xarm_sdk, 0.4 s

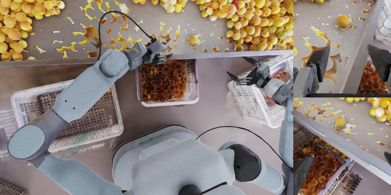R 304 -447 531, 75 30 -59, 39 -92 3, 101. L 469 -187 498, 4 -86 -51, -98 -13 15, 56. Camera 348 91 1318, -6 -13 -99, -34 -93 15
right.set_servo_cartesian([304.3, -447.3, 530.8, 177.4, -54.0, 25.2])
right.set_gripper_position(850)
left.set_servo_cartesian([468.8, -186.6, 498.4, 163.4, -57.9, -68.1])
left.set_gripper_position(467)

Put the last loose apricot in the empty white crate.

left.set_servo_cartesian([479.4, -236.6, 488.5, 159.2, -59.2, -66.6])
left.set_gripper_position(468)
